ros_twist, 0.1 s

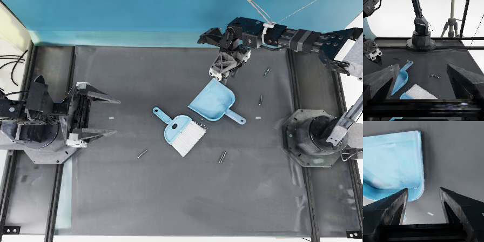R 206 -156 73, -28 -8 -96, 66 -74 -13, 41. L -5 175 290, -1 -100 -5, -100 1 2, 67. Camera -159 14 815, 26 -1 -96, 1 -100 1

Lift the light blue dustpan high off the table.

right_twist: {linear: {x: -0.020, y: -0.013, z: -0.086}, angular: {x: 0.00, y: 0.00, z: 0.00}}
right_gripper: {position: 0.040}
left_twist: {linear: {x: 0.000, y: 0.000, z: 0.000}, angular: {x: 0.00, y: 0.00, z: 0.00}}
left_gripper: {position: 0.067}
